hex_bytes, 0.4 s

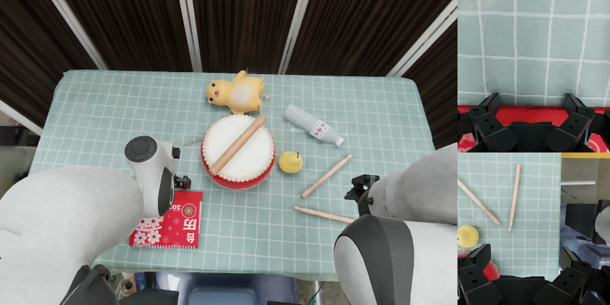R 254 538 57, 1 100 -3, -10 -3 -99, 85. L -193 834 194, -2 100 -2, 100 2 -4, 84. Camera 844, 0 93 36, 100 0 0

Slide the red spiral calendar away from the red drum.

80080080080080080000479C7837197FF804A59000
